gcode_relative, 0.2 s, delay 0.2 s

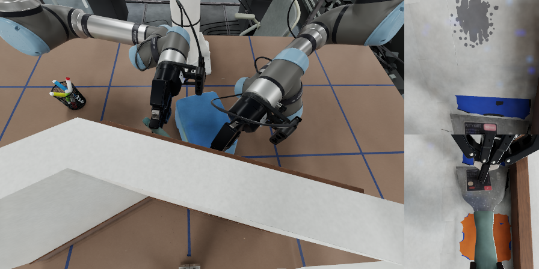R 619 -69 350, 99 -17 1, -1 0 100, 27. L 707 42 349, 69 -69 -21, 15 -15 98, 1. Camera 803 9 703, -41 7 -91, 6 100 5

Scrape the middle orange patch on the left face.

T1 G91 G1 X2.9 Y10.2 Z0.7 A0.0 B0.0 C0.0 S0.0
T2 G91 G1 X3.4 Y10.4 Z0.0 A0.0 B0.0 C0.0 S1.2
